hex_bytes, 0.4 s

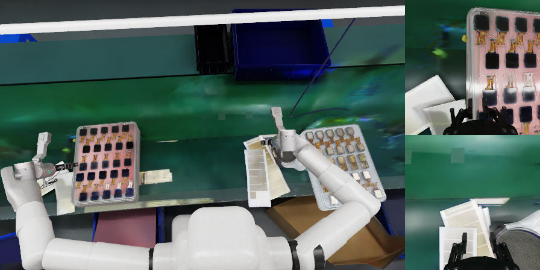R 320 1169 442, -3 94 34, 100 1 6, 43. L -593 1158 325, 13 91 39, 98 -18 10, 18. Camera 1271, 0 93 38, 100 0 0

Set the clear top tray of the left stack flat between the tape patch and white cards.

8008008008008008006557E27FF85C800800800BE8
